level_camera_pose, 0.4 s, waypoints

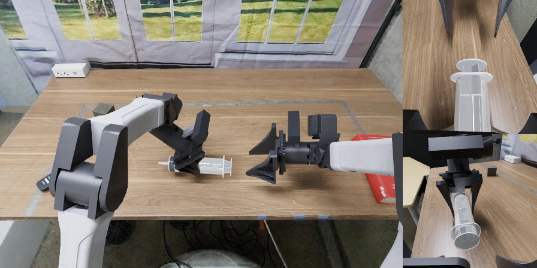R 135 551 416, -94 24 23, 25 5 97, 74. L -16 594 436, 71 70 -10, -14 0 -99, 44. Camera 627, -1 72 69, 100 1 0
R534638354406524523525505597074 L496648359571570490486500401044

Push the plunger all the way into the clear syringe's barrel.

R535636355406524525526502597074 L495652359570571489487497401000
